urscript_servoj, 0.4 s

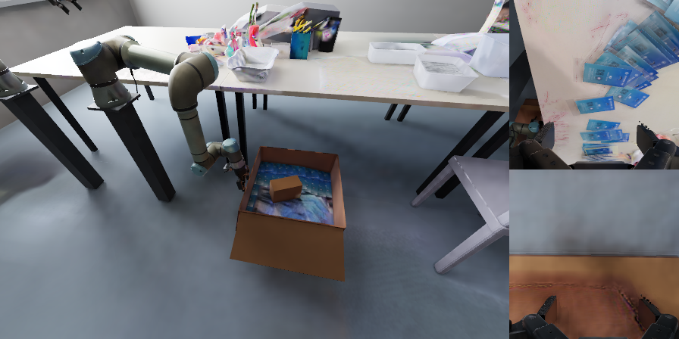R joints -13 4 85 -193 -88 -11, 4 -912 -485, -1 -24 -97, 100 -3 0, 87. L joints 63 -100 119 -128 -121 56, 416 93 274, 3 -57 -82, 100 6 0, 88. Camera -739 -1131 450, 68 15 -72, 20 -98 -2
servoj([-0.2342, 0.0683, 1.4812, -3.3617, -1.5336, -0.1850]) # right
rq_move(1) # right
servoj([1.1081, -1.7432, 2.0757, -2.2423, -2.1040, 0.9699]) # left
rq_move(0) # left

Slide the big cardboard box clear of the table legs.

servoj([-0.2355, 0.0803, 1.4816, -3.3739, -1.5334, -0.1867]) # right
rq_move(0) # right
rq_move(1) # left
